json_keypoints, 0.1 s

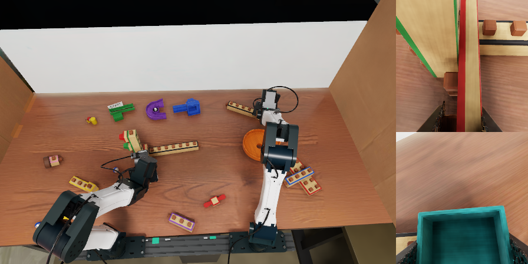R 568 -390 67, 64 -31 -70, -45 -89 -1, 63. L 296 168 52, 72 8 -69, 12 -99 1, 27. Camera -150 -30 964, 56 -2 -83, -4 -100 0
{"right": {"points": [491.6, -352.5, 151.1, 587.1, -353.3, 67.5, 549.6, -427.3, 66.5]}, "left": {"points": [209.6, 159.0, 134.6, 298.7, 144.9, 52.0, 293.2, 191.5, 51.4]}}

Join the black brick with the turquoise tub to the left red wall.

{"right": {"points": [491.6, -352.5, 151.2, 577.8, -371.7, 67.2, 559.0, -408.8, 66.8]}, "left": {"points": [209.6, 159.1, 134.6, 297.2, 158.3, 51.9, 294.8, 178.1, 51.6]}}
